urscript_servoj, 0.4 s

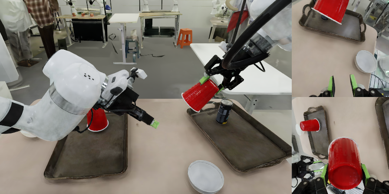R joints 23 -16 -20 -127 33 111 -8, 476 -266 257, 0 60 -80, 0 -80 -60, 68. L joints -51 -11 0 -140 -72 157 65, 357 -55 187, 12 -72 -68, -82 -46 34, 33. Camera -90 -35 576, 84 0 -54, 0 -100 1
servoj([0.4048, -0.2822, -0.3576, -2.2102, 0.5756, 1.9290, -0.1441]) # right
rq_move(50) # right
servoj([-0.8961, -0.1836, -0.0005, -2.4374, -1.2600, 2.7483, 1.1371]) # left
rq_move(157) # left

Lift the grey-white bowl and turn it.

servoj([0.3649, -0.2699, -0.3270, -2.1529, 0.3692, 1.8982, -0.0656]) # right
rq_move(51) # right
servoj([-0.8561, -0.1072, -0.1019, -2.3767, -0.8359, 2.7496, 0.5787]) # left
rq_move(156) # left
